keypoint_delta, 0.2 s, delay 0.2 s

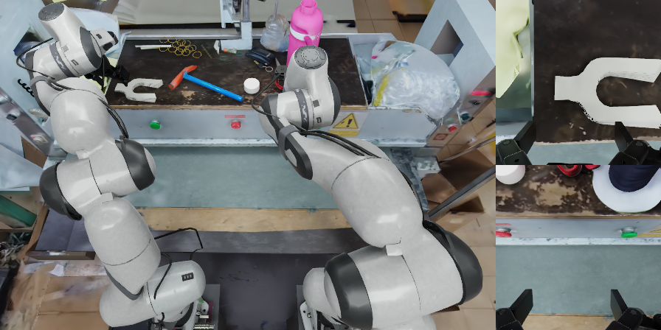R 125 764 635, 0 95 31, 100 0 -1, 88. L -500 773 814, 2 96 27, 100 0 -7, 88. Camera 1203, -2 86 51, 100 2 0

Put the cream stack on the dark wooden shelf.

R500500500495500500504500500 L501498469501500500501499503
